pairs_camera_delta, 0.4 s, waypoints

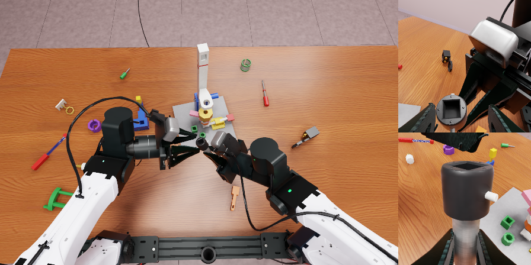R 28 53 637, -78 -26 57, 50 -80 32, 18. L -14 28 585, 97 -6 23, 19 78 -59, 43. Camera 795, 1 -37 -93

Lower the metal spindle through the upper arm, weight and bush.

R: position x=-1 y=-2 z=-2 rotation rx=+0.5 ry=-0.3 rz=+0.0 grip=-18 | L: position x=+21 y=+1 z=+24 rotation rx=-4.2 ry=-2.4 rz=-1.6 grip=-1
